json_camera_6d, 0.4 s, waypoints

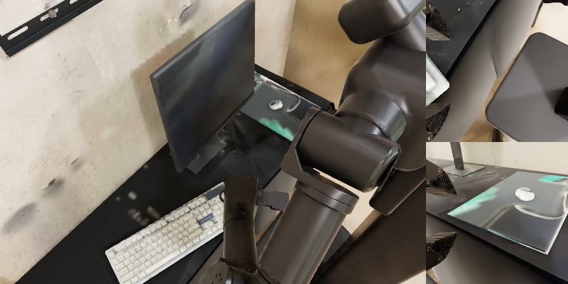R 407 -63 1259, -80 23 55, 58 54 61, 51. L 104 227 1125, 9 40 91, -15 91 -38, 86. Camera 1062, -2 -58 -82
{"right": {"position": [0.407, -0.063, 1.259], "rotation": [0.160, -0.807, 0.568, 0.580, 0.542, 0.608], "gripper": 0.051}, "left": {"position": [0.104, 0.227, 1.125], "rotation": [0.983, 0.105, -0.147, -0.155, 0.911, -0.382], "gripper": 0.086}}

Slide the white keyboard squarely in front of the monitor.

{"right": {"position": [0.406, -0.063, 1.259], "rotation": [0.160, -0.807, 0.568, 0.581, 0.542, 0.607], "gripper": 0.052}, "left": {"position": [0.090, 0.206, 1.137], "rotation": [0.992, 0.067, -0.112, -0.105, 0.918, -0.383], "gripper": 0.086}}
